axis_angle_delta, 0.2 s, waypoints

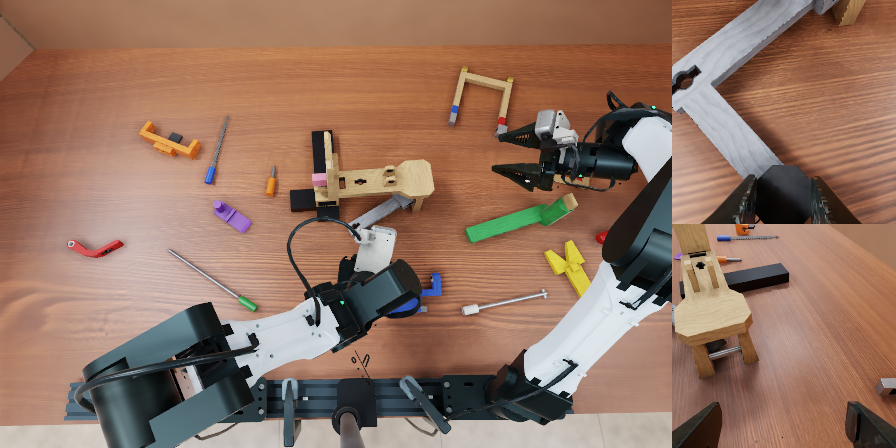R 410 -271 122, 30 88 -36, 95 -32 0, 63. L 233 -47 42, 60 -28 -75, -27 -95 14, 27. Camera 62 30 787, 31 0 -95, -1 -100 0

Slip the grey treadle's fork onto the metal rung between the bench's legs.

right position: 0.0 0.0 -0.1; rotation: 0.71 0.53 -0.46 0.3; gripper: 6.3
left position: 1.8 1.0 -0.4; rotation: 0.56 -0.45 -0.69 5.4; gripper: 1.6
